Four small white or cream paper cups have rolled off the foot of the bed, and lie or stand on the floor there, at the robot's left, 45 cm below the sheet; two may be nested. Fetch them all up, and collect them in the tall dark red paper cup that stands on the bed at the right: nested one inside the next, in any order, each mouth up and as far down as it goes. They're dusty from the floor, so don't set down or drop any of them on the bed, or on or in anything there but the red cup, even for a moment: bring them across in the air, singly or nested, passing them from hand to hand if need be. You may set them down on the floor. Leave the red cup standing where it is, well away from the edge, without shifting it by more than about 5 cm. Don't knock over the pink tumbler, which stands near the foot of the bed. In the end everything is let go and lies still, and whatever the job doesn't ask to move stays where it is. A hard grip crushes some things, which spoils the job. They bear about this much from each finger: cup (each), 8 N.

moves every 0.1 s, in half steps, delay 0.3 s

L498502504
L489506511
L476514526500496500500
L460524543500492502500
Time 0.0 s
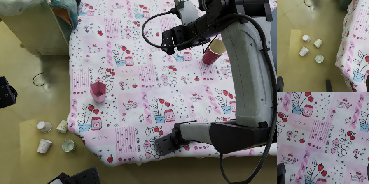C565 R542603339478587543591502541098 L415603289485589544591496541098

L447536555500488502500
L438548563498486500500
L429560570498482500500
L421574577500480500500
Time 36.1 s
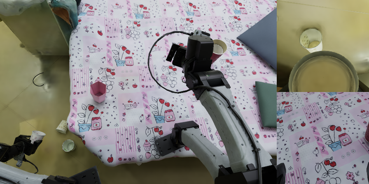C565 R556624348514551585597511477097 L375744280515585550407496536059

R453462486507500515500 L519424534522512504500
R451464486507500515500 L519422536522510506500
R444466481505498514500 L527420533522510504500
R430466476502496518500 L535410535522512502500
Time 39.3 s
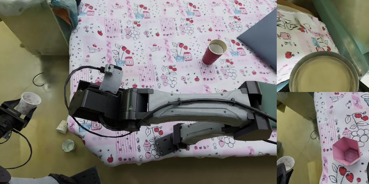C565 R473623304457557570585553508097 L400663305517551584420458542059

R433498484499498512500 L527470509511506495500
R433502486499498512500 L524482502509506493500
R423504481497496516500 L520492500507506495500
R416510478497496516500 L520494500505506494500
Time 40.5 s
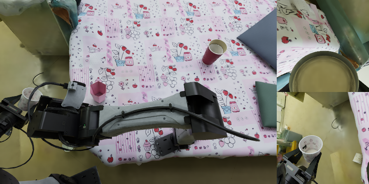C565 R440631294442550564571570509097 L405657306520546586420457541059

R422528515497494510500
R432536524500494504500
R452526524
R459518530
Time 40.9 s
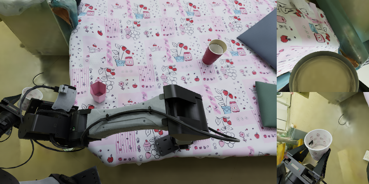C565 R431636293438548562567574509097 L405657307520546587420457541059

R459510530
R459510530
R463514529
R467514527
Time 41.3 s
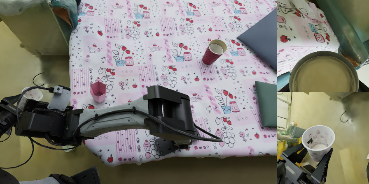C565 R427640295437548561566574510097 L404657307520546587420457541059

R468510525
R470510525
R470508523
R470510525
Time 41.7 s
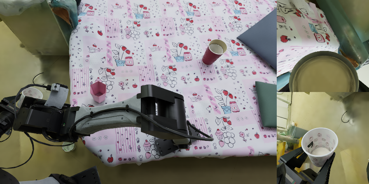C565 R424642298437549561567574510097 L404657307520546587420457541059

R472510524
R476508520
R480506518
R480502516
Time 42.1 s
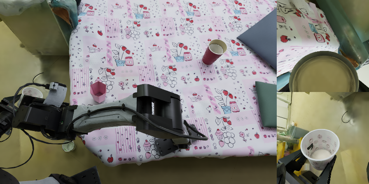C565 R422643299437549561567574510097 L405657307520546587420457541059

R480502516
R487504513
R491504507
R496500504
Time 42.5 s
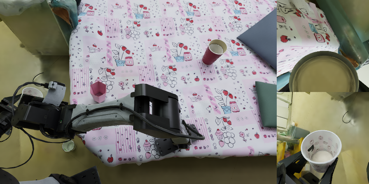C565 R421643300437548561566574510097 L405657307520546587420457541059

hold
hold
hold
hold
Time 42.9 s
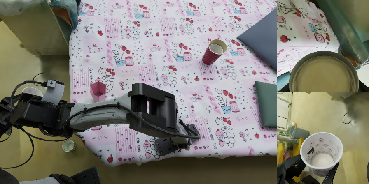C565 R420644301437548560567574511097 L405657307520546587420457541059

R483506512500500496500
R468512521501498494500
R470518521501496490500
R480526518501496490500
R483524514501496492500
R485522513
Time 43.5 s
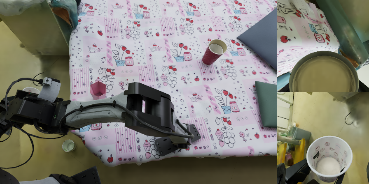C565 R415644304437548561567574511097 L404657307520546587420457541059

R487520511
R491518509
R494514503
R494512503
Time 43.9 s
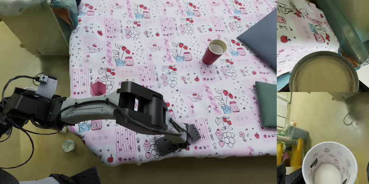C565 R412646307437549560568572512097 L404657307520546587420457541059

R493512505
R491514509
R495514508
R498510504
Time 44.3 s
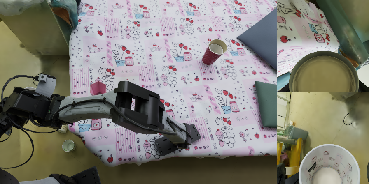C565 R411648308437549560568572513097 L404657307520546587420457541059

R500506500
R500504498
R502506498
R502506498
